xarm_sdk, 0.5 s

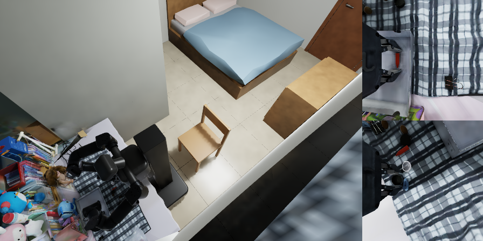R 155 -158 10, -1 0 -100, -50 -86 0, 32. L 416 51 15, 0 0 -100, 100 -4 0, 55. Camera -88 562 1846, -31 -41 -86, -80 60 0
right.set_servo_cartesian([155.4, -158.1, 10.4, 179.8, 0.3, -30.3])
right.set_gripper_position(252)
left.set_servo_cartesian([415.6, 51.1, 15.3, 179.9, 0.0, 87.9])
left.set_gripper_position(437)

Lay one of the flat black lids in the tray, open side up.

right.set_servo_cartesian([162.1, -155.2, 34.6, 179.9, 0.3, -30.3])
right.set_gripper_position(166)
left.set_servo_cartesian([410.9, 52.6, 38.1, 180.0, 0.1, 88.0])
left.set_gripper_position(451)
